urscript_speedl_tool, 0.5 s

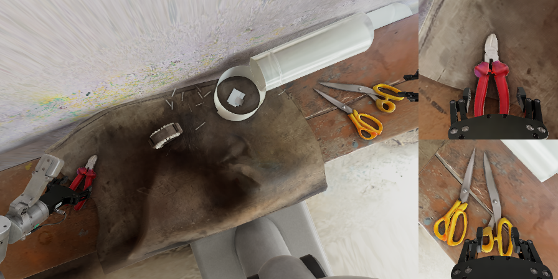R 528 643 191, -47 86 19, 38 0 93, 41. L -382 716 -77, 12 94 32, 93 0 -37, 69. Camera 767, 0 100 8, 100 0 0

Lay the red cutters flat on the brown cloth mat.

speedl(in_tool([0.000, 0.000, 0.000, 0.00, 0.00, 0.00]), a=5) # right
rq_move(102) # right
speedl(in_tool([-0.009, -0.005, 0.064, 0.00, 0.00, 0.00]), a=5) # left
rq_move(15) # left
